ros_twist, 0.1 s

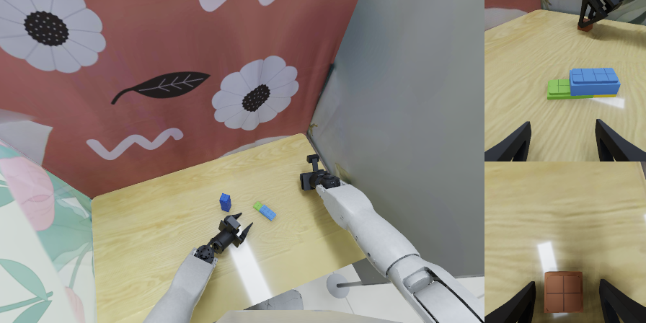R 605 -219 25, 57 11 -81, 18 -98 0, 54. L 414 52 42, 68 -67 -30, -70 -72 1, 55. Base. Head 0 61. Camera 160 60 962, 49 0 -87, 0 -100 0

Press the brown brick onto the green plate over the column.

right_twist: {linear: {x: 0.019, y: 0.012, z: 0.001}, angular: {x: 0.02, y: -0.03, z: 0.01}}
right_gripper: {position: 0.056}
left_twist: {linear: {x: 0.000, y: 0.000, z: 0.000}, angular: {x: 0.00, y: 0.00, z: 0.00}}
left_gripper: {position: 0.056}
cmd_vel: {linear: {x: 0.000, y: 0.000}, angular: {z: 0.00}}
head: {pan: 0.00, tilt: 0.00}
